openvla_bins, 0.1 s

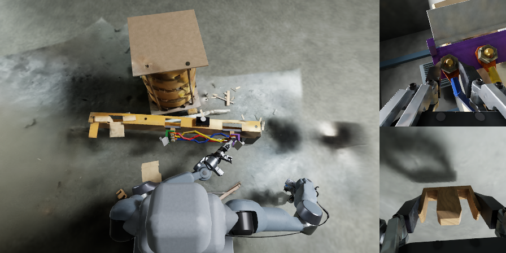R 729 508 1417, 18 52 84, 68 -68 27, 72. L 272 82 1259, 66 -62 43, -27 33 90, 25. Camera 1546, 1 -36 -93

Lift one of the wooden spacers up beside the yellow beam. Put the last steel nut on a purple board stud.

128 128 128 128 128 128 147 128 128 128 128 128 128 28
